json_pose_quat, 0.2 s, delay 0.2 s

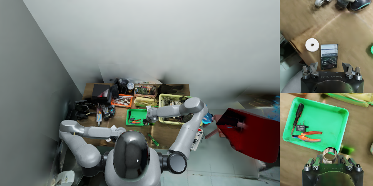R 395 -102 85, 8 12 -99, 24 -97 -9, 42. L 262 158 78, 18 19 -97, 70 -71 -1, 71. Camera -91 -21 1475, 51 -1 -86, 0 -100 2
{"right": {"position": [0.395, -0.102, 0.085], "rotation": [0.052, -0.990, -0.119, -0.049], "gripper": 0.042}, "left": {"position": [0.262, 0.158, 0.078], "rotation": [0.054, -0.917, -0.377, -0.119], "gripper": 0.071}}

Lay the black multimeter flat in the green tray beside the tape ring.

{"right": {"position": [0.427, -0.073, 0.080], "rotation": [0.073, -0.975, -0.154, -0.140], "gripper": 0.028}, "left": {"rotation": [0.053, -0.917, -0.378, -0.119], "gripper": 0.072}}
